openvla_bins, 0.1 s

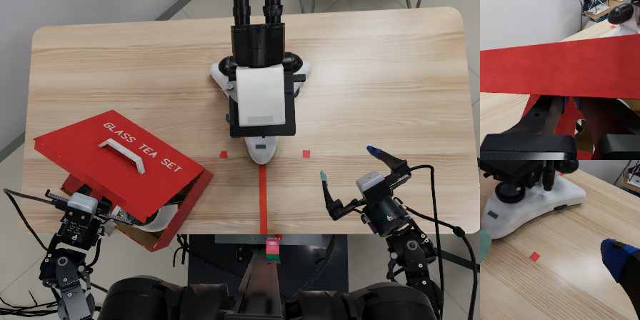R 216 6 717, -40 -75 53, 85 -52 -10, 100. L -257 17 693, 30 -90 32, 92 36 16, 0. Camera 926, -7 -14 -99

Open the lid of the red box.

128 128 128 128 128 128 254 133 120 125 126 132 127 0
